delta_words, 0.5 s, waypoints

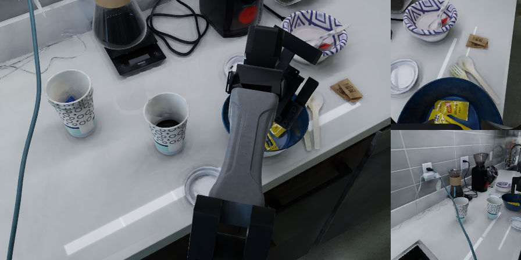R 155 722 559, 45 71 54, 75 2 -66, 69. Camera 813, 0 82 58, 100 0 0

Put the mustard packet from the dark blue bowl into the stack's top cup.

R right 1 down 20 away 6 tipnear 1 tipleft 1 close 1
